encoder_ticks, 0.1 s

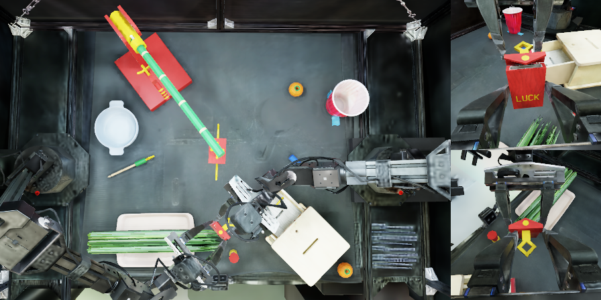R joints 1 0 31 78 33 -100, -131 -14 186, -56 64 -53, 75 67 1, 35. L joints -44 26 12 80 73 -126, -158 8 143, 60 -74 -31, -78 -63 0, 49. Camera -6 4 1005, 6 -2 -100, 0 -100 2
2064,2050,2395,2941,2424,912,35,1547,2341,2187,2955,2879,609,49

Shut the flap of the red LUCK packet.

2053,2052,2425,3048,2442,803,39,1558,2344,2184,2966,2882,608,6
